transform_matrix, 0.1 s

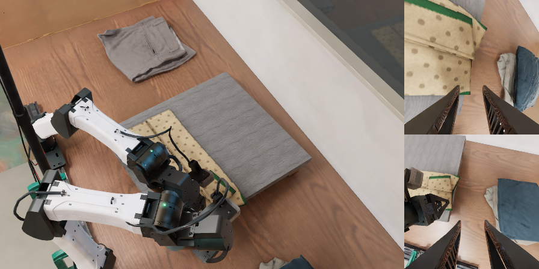R 269 -361 251, 54 15 -83, 26 -97 -1, 39. L 291 -237 132, 44 -25 -86, 30 -86 41, 39. Camera 26 -756 1221, 29 54 -79, 88 -47 0
right matrix: 0.801 0.259 0.539 0.269 0.207 -0.966 0.155 -0.361 0.561 -0.012 -0.828 0.251; gripper: 0.039
left matrix: 0.844 0.304 0.442 0.291 0.441 -0.862 -0.249 -0.237 0.305 0.406 -0.862 0.132; gripper: 0.039

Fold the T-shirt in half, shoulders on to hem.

right matrix: 0.800 0.259 0.541 0.269 0.208 -0.966 0.156 -0.361 0.562 -0.012 -0.827 0.251; gripper: 0.040
left matrix: 0.847 0.298 0.441 0.297 0.436 -0.864 -0.253 -0.240 0.305 0.406 -0.861 0.119; gripper: 0.026
